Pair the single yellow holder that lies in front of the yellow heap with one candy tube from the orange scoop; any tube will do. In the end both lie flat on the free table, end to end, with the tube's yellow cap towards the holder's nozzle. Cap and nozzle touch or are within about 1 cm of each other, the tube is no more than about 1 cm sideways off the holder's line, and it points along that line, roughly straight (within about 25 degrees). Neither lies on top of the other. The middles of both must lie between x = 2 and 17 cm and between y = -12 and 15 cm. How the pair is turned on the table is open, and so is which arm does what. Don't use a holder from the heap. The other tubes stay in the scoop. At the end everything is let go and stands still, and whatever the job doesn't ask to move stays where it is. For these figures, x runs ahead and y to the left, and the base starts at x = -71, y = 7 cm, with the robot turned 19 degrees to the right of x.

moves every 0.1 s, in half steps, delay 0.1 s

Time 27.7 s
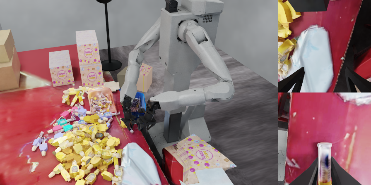C534 R481818590515595473412501453020e494727704 L503787558471595491584530545067e625711558 E500536

R493508515 L500496500
R493502510
R490502512
R494498506
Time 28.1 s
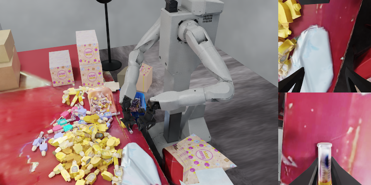C534 R480821592516595472412501453020e494728705 L503787558471595491584530545067e625711558 E500536

R496498505e505504504
R496498505e505504504
R498502506
R501500504
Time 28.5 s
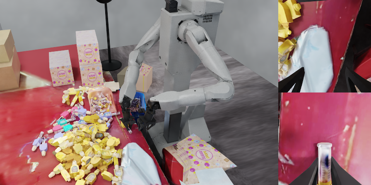C534 R478820592514595472412499453020e494729705 L503787558471595491584530545067e625711558 E500536

R500496500
R500496500
R502496501
R503496499
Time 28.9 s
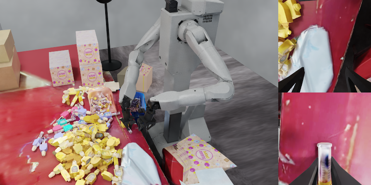C534 R478820592514595472412500453020e494729706 L504787558471595491584530545067e625711558 E500536

L500496500
hold
hold
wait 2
R500496500500500500514
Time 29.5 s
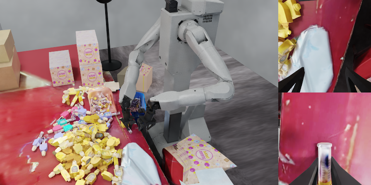C534 R478820592514595472412500453020e494729706 L504787558471595491584530545067e625711558 E500536

R500496500500500500513
R500496500500500500509
R498496499
R498496499
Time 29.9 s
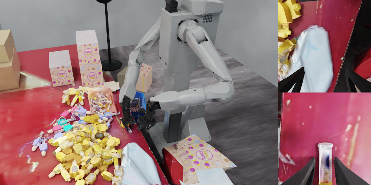C534 R478821593515595472412500453033e494729706 L504787558471595491584530545067e625711558 E500536

R498494499
R494478505
R493460510
R486444525500500500517
R474432529499500502517
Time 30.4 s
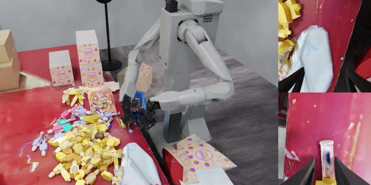C534 R479818595515595473412501452037e492728709 L504787558471595491584530545067e625711558 E500536

R461426551499500502509
R452424566
R450430572
R451438568
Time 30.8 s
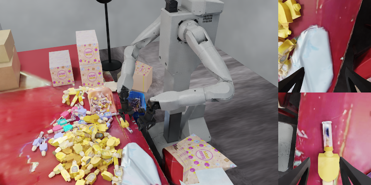C534 R475806602515595473413500451049e484725720 L504787558471595491584530545067e625711558 E500536

R465452550498502499500
R479464533
R489482515
R503488503
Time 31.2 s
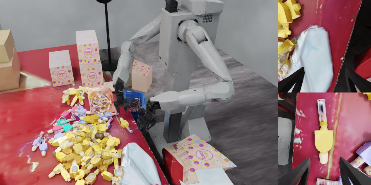C534 R465796614514595473411499454049e477720733 L504787558471595491584530545067e625711558 E500536

R505492497
R505494497
R503496499
R503496499
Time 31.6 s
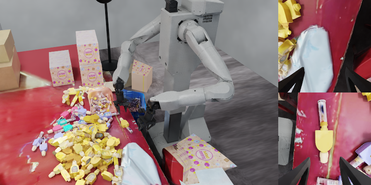C534 R466795614514595472412499453049e477720733 L504787558471595491584530545067e625711558 E500536

R501496498
hold
R501496498
hold
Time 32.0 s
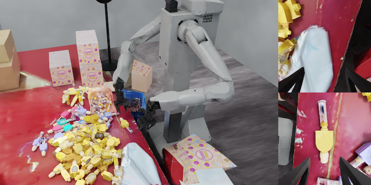C534 R466795614514595472412500453049e477720733 L504787558471595491584530545067e625711558 E500536

hold
hold
hold
hold
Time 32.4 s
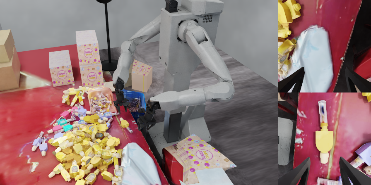C534 R466795614514595472412500453049e477720733 L504787558471595491584530545067e625711558 E500536

hold
hold
hold
hold
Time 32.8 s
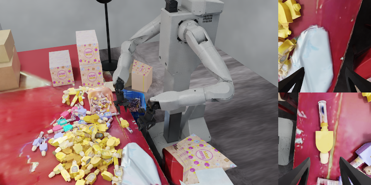C534 R466795614514595472412500453049e477720733 L504787558471595491584530545067e625711558 E500536

R500496500
hold
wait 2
L498496499
R500496500
done
